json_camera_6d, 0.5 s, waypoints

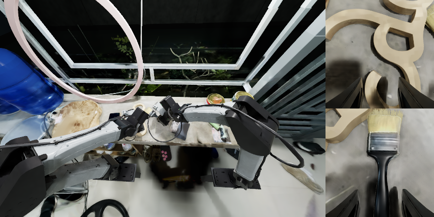R -15 60 674, -47 18 87, 56 -70 45, 52. L -167 109 626, -16 9 98, 93 -32 18, 45. Camera 619, -3 -57 -82
{"right": {"position": [-0.015, 0.060, 0.674], "rotation": [-0.684, -0.692, -0.230, 0.559, -0.700, 0.445], "gripper": 0.052}, "left": {"position": [-0.167, 0.109, 0.626], "rotation": [-0.330, -0.944, 0.030, 0.930, -0.320, 0.179], "gripper": 0.045}}

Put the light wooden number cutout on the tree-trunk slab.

{"right": {"position": [-0.013, 0.072, 0.688], "rotation": [-0.637, -0.720, -0.275, 0.570, -0.680, 0.461], "gripper": 0.052}, "left": {"position": [-0.167, 0.109, 0.626], "rotation": [-0.330, -0.944, 0.031, 0.931, -0.319, 0.179], "gripper": 0.046}}
